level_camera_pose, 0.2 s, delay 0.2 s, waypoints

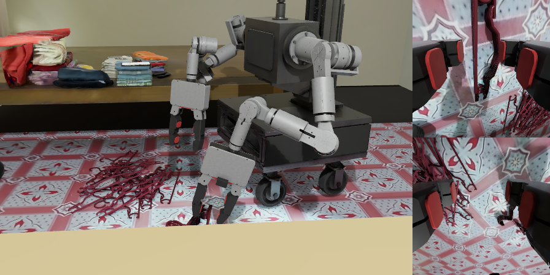R -94 699 1820, -9 99 -12, 85 1 -52, 106. L 8 840 1440, -31 95 7, -94 -32 13, 78. Camera 964, 0 34 94, 100 0 0
R476675705491599488585501448106 L502710610469595507406468513078

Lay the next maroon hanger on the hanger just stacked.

R477675704492599486585500448105 L502704610469595507406469514106
